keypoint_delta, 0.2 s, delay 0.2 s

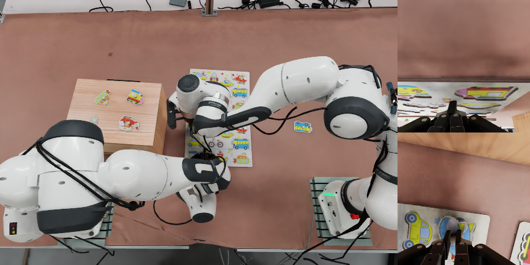R -47 1006 361, -2 100 -5, -10 5 99, 12. L 6 1021 254, 2 62 78, -100 1 1, 0. Camera 1041, -2 95 31, 100 2 0

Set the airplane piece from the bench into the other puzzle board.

R496494509503501524505498500 L502525500501505494492506495
